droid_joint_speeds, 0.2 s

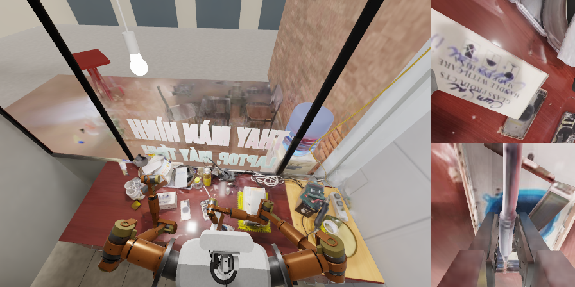R joints 151 -110 -148 -67 49 115 9, 224 -2 31, -7 -25 -97, 97 -26 0, 9. L joints 51 105 -105 -118 14 135 -36, 422 451 209, 26 -2 -97, 61 -77 18, 84. Camera -105 32 1312, 67 3 -74, 5 -100 1

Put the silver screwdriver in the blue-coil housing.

[-0.07, 0.00, -0.01, 0.01, -0.07, -0.04, -0.04, 0.94, 0.00, 0.00, 0.00, 0.00, 0.00, 0.00, 0.00, 0.01]
